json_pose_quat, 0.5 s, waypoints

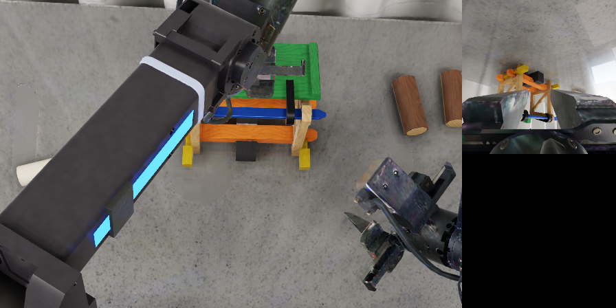R 358 -154 124, 45 57 -69, -78 62 1, 31. L 508 13 181, 41 2 -91, 1 100 2, 32. Camera 163 2 834, 35 1 -94, 2 -100 0
{"right": {"position": [0.358, -0.154, 0.124], "rotation": [0.356, -0.397, 0.827, 0.175], "gripper": 0.031}, "left": {"position": [0.508, 0.013, 0.181], "rotation": [0.211, 0.005, 0.977, 0.011], "gripper": 0.032}}

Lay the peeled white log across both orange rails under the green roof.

{"right": {"position": [0.359, -0.154, 0.124], "rotation": [0.356, -0.397, 0.827, 0.176], "gripper": 0.032}, "left": {"position": [0.504, 0.056, 0.188], "rotation": [0.214, 0.005, 0.977, 0.010]}}
